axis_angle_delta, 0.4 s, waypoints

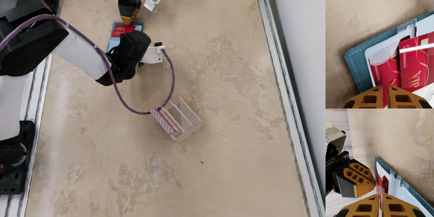R 318 63 40, 11 90 -42, -4 -42 -91, 0. L 285 155 22, -19 -63 -75, -22 -72 66, 0. Camera 382 -537 753, 2 44 -90, 100 -3 1

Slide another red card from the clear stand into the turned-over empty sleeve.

right position: -0.1 0.3 -0.2; rotation: 0.45 0.13 0.88 0.9
left position: -0.7 1.5 -2.5; rotation: 0.97 0.21 -0.11 6.6
